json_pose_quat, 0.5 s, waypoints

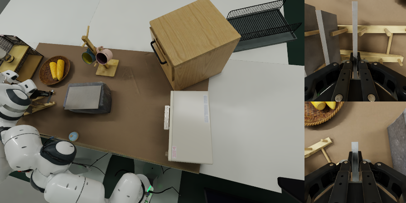R 461 311 130, 36 8 -93, 1 -100 -8, 13. L 406 498 139, -13 24 -96, 47 -84 -28, 9. Camera 255 -583 921, 30 20 -93, 20 -97 -15
{"right": {"position": [0.461, 0.311, 0.130], "rotation": [0.041, -0.982, 0.003, -0.185], "gripper": 0.013}, "left": {"position": [0.406, 0.498, 0.139], "rotation": [0.136, -0.958, -0.251, 0.034], "gripper": 0.009}}

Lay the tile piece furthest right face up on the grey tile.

{"right": {"position": [0.440, 0.268, 0.203], "rotation": [0.038, -0.982, -0.001, -0.184], "gripper": 0.000}, "left": {"position": [0.410, 0.489, 0.200], "rotation": [0.137, -0.957, -0.252, 0.034], "gripper": 0.000}}
